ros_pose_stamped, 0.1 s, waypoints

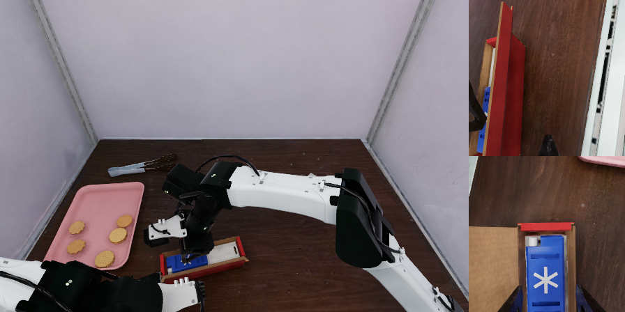R 183 116 83, -9 40 -91, 96 27 2, 47. L 67 106 91, 41 -55 -72, -91 -23 -35, 0. Camera -161 -2 665, 77 0 -64, 0 -100 0
right_pose: {position: {x: 0.1832, y: 0.1160, z: 0.0833}, orientation: {x: -0.590, y: -0.780, z: -0.133, w: 0.161}}
right_gripper: {position: 0.0466}
left_pose: {position: {x: 0.0667, y: 0.1055, z: 0.0912}, orientation: {x: 0.695, y: -0.616, z: 0.363, w: 0.074}}
left_gripper: {position: 0.0000}

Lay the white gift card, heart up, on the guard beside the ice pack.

right_pose: {position: {x: 0.2159, y: 0.0964, z: 0.1054}, orientation: {x: -0.598, y: -0.774, z: -0.130, w: 0.164}}
right_gripper: {position: 0.0471}
left_pose: {position: {x: 0.0671, y: 0.1050, z: 0.0922}, orientation: {x: 0.694, y: -0.616, z: 0.365, w: 0.071}}
